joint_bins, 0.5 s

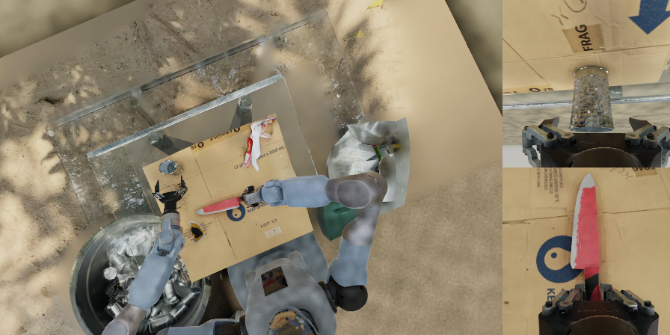R joints -124 -65 66 111 88 -17 -7, 385 -1 29, 6 43 -90, 99 -13 0, 23. L joints 144 23 -84 -109 84 5 28, 602 258 102, 85 -18 -50, 21 98 0, 103. Camera 437 -67 1380, 5 -2 -100, -40 -92 0

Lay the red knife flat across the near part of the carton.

124 126 128 125 128 129 130 110 128 128 128 128 128 128 128 255
